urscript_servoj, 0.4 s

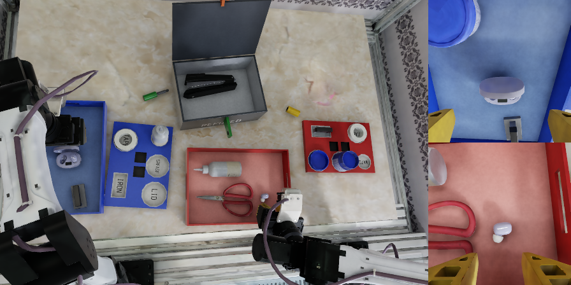R joints 77 78 40 -42 35 78, 145 -103 64, 59 0 -81, -6 -100 -4, 34. L joints 21 106 88 -71 0 17, 329 416 111, 0 1 -100, 4 -100 -1, 72. Camera 153 202 860, 20 -19 -96, -5 -98 19
servoj([1.3451, 1.3667, 0.6921, -0.7346, 0.6041, 1.3616]) # right
rq_move(163) # right
servoj([0.3722, 1.8581, 1.5418, -1.2461, 0.0056, 0.2968]) # left
rq_move(58) # left

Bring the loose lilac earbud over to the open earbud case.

servoj([1.2113, 1.3801, 0.6716, -0.6528, 0.4807, 1.2687]) # right
rq_move(161) # right
